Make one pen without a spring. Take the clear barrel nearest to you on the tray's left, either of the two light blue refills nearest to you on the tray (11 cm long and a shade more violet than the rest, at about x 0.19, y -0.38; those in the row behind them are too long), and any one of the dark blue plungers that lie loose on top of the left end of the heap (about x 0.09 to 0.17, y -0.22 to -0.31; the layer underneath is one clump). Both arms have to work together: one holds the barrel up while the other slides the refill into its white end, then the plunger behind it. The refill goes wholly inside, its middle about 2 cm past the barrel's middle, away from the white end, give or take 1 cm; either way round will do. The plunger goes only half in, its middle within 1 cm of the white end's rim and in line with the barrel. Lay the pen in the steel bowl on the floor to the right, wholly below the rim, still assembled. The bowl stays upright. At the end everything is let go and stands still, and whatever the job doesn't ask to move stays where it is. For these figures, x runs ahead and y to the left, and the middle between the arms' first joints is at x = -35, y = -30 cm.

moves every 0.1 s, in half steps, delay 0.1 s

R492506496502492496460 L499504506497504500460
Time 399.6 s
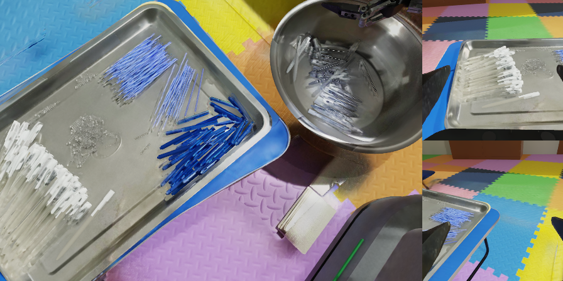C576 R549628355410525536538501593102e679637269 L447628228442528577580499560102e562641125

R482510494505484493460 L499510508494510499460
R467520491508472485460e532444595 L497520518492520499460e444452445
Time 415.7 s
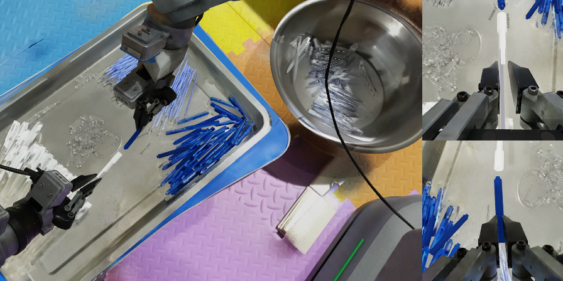C576 R465668299468582452417500556006e568562337 L448668277543573553578500437011e466593164

R491498492
R492498494e500516503
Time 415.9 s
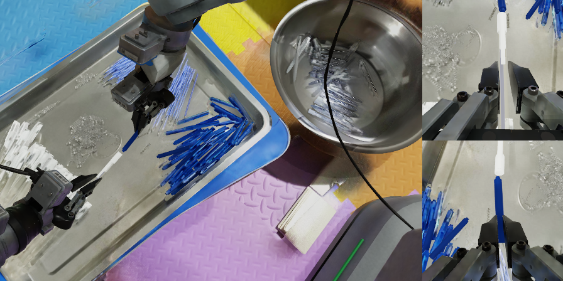C576 R464668298468582452417500556006e567562337 L448668277543573553578500437011e466593164

R492500494e501518504
R495502497
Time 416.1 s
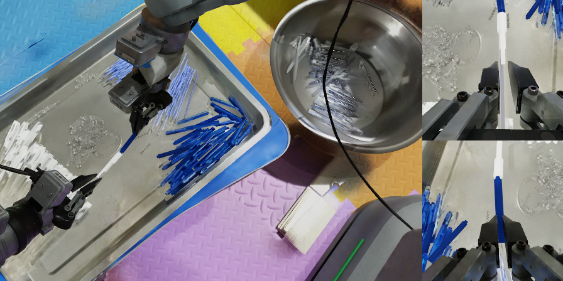C576 R464668297468582453417500556006e567563337 L448668277543573553578500437011e466593164

R496502498
R494504499
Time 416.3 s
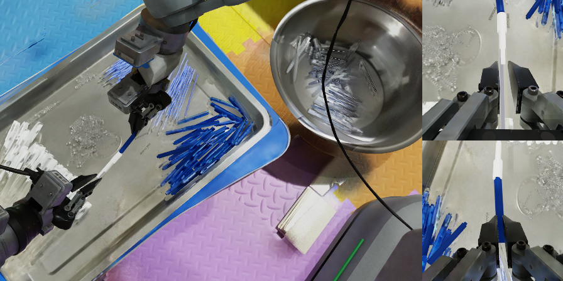C576 R463668297468582452417500556006e567564337 L448668277543573553578500437011e466593164

R494504499
R493500495503504497495
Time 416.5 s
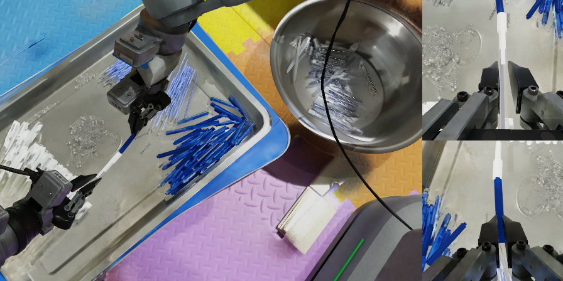C576 R463668297468582452417500556006e567564337 L448668277543573553578500437011e466593164

R495498491505506496495
R494496487506508495495e500500500
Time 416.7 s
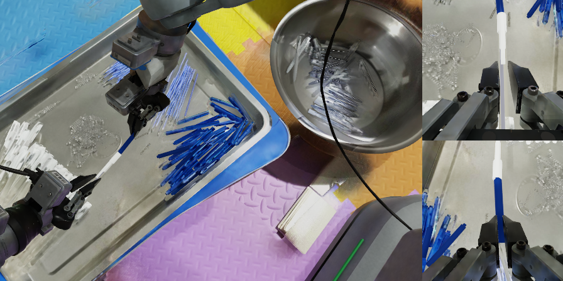C576 R463668296468583454418501558006e566564337 L448668277542574553578500437011e466593164

R494494487506508495495e500502500
R493494482506508498495
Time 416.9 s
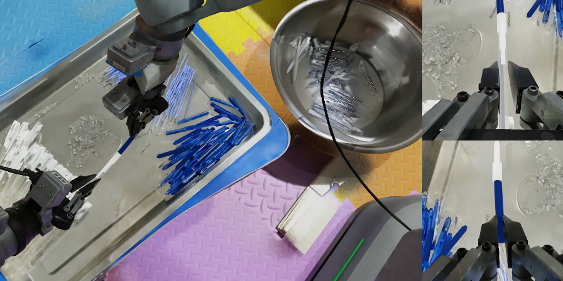C576 R462668295469584456420501560006e566563336 L448668277542574553578500437011e466593164

R493496485506506498495
R492496484
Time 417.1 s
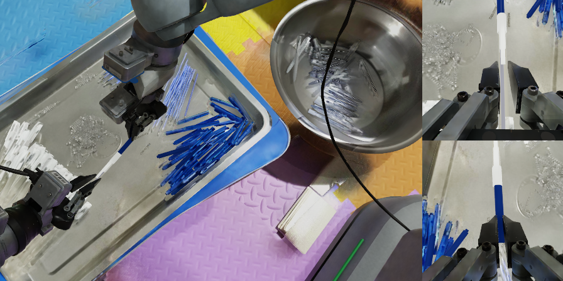C576 R462668294468586459422501562006e566563336 L448668277543573553578500437011e466593164

R490496488502502499495
R490498488
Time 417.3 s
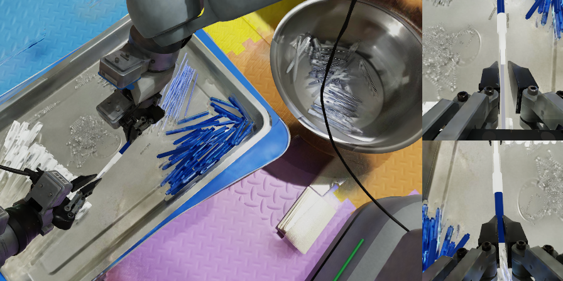C576 R461667293469586460422501563006e565563335 L448668277543573553578500437011e466593164

R488498489
R490498491
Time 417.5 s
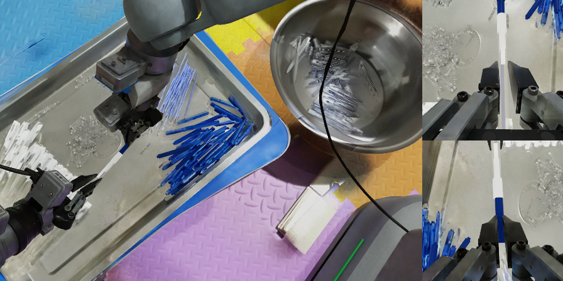C576 R460667291469586461422501563006e564563335 L449668277543573553577500437011e466593164

R490500491
R488500489
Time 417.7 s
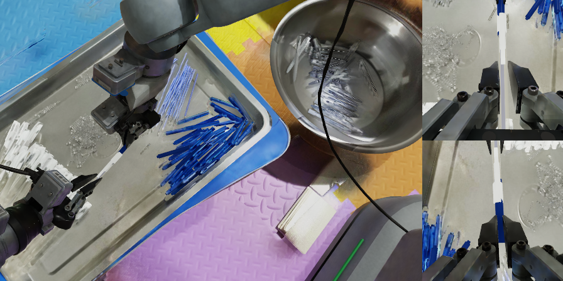C576 R460667291469586461422501563006e563563334 L449668277543573553578500437011e466593164

R488500489
R495500494
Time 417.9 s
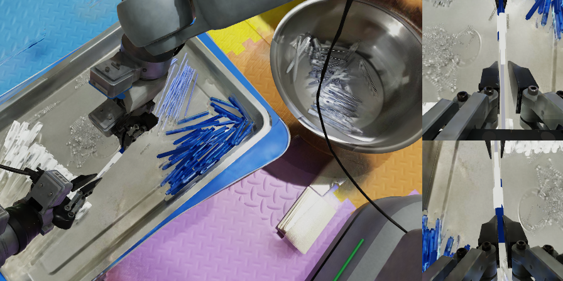C576 R458667289469586461422501563006e562563334 L448668277543573553578500437011e466593164

Re503508503
hold
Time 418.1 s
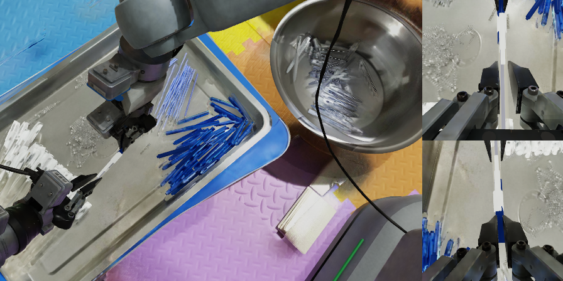C576 R458667289469586461422501563006e562563333 L448668277543573553578500437011e466593164

hold
R499498498500500500517
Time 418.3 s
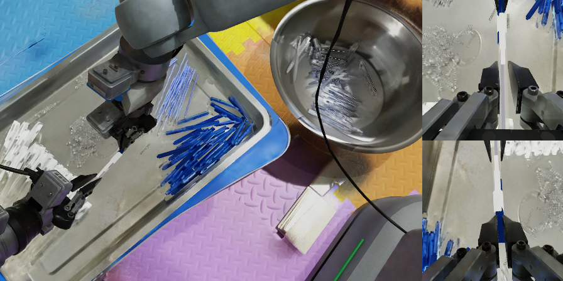C576 R458667289469586461423501563006e562564334 L448668277543573553578500437011e466593164

R500498500500500500517
R492502491494500505514
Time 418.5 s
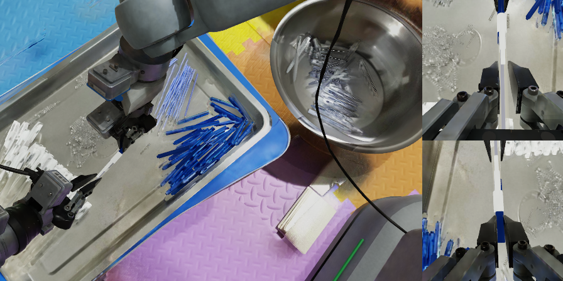C576 R458667289469586461423501563013e562564334 L448668277543573553578500437011e466593164

R485506482486500512505
R486510480485502513500
